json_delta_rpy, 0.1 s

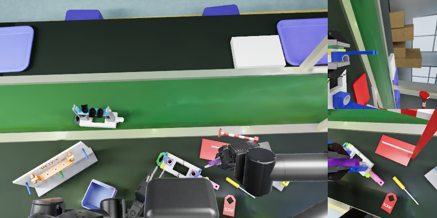R 270 -176 257, 4 18 -98, -97 -21 -8, 14. L 251 64 108, 85 -47 -23, -48 -88 0, 28. Camera 76 23 1252, 38 2 -92, 1 -100 -2

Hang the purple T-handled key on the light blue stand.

{"right": {"position": {"x": 3.7, "y": -25.5, "z": -10.6}, "rotation": {"roll": -0.1, "pitch": 2.0, "yaw": -6.8}, "grip": 0.00}}
